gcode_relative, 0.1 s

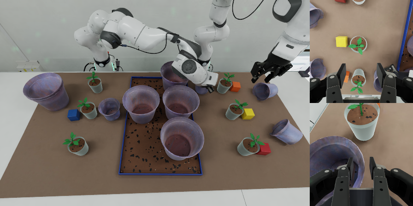R 372 348 86, -30 60 -74, 94 32 -11, 32. L 553 448 329, -2 1 -100, -1 -100 -1, 57. Camera 1003 -44 802, -58 4 -81, 4 100 2

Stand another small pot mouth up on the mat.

T1 G91 G1 X2.5 Y-8.1 Z12.4 A-0.1 B-0.3 C-0.1 S72.9
T2 G91 G1 X-7.7 Y14.5 Z-12.9 A4.0 B1.1 C-4.2 S43.7
